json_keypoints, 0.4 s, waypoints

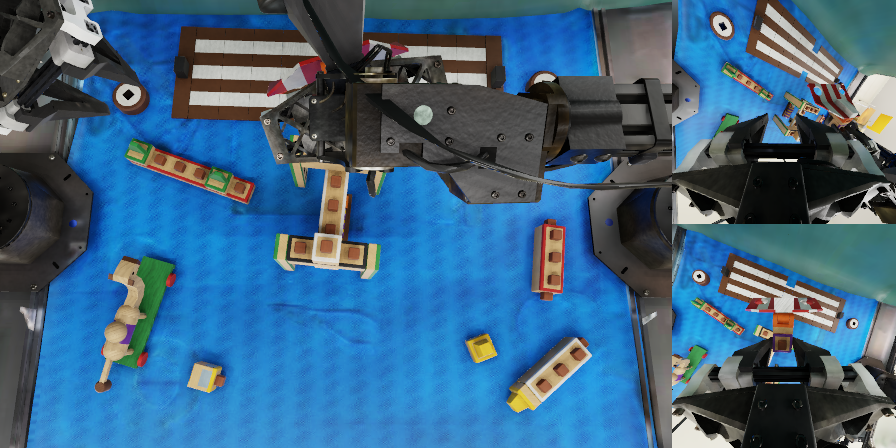R 70 -3 251, 49 4 -87, 29 -95 12, 31. L 86 237 253, 16 -47 -87, 36 -79 49, 43. Camera -138 9 678, 20 0 -98, 1 -100 0
{"right": {"points": [12.2, -7.1, 356.1, 62.9, 21.5, 248.2, 77.9, -26.7, 254.4]}, "left": {"points": [66.2, 293.3, 356.8, 97.0, 212.2, 268.1, 74.4, 262.0, 237.1]}}

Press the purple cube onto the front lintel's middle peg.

{"right": {"points": [39.9, -4.4, 339.2, 82.1, 9.1, 227.3, 82.9, -10.8, 227.0]}, "left": {"points": [66.7, 293.4, 342.4, 97.1, 216.3, 250.1, 74.7, 267.2, 221.4]}}
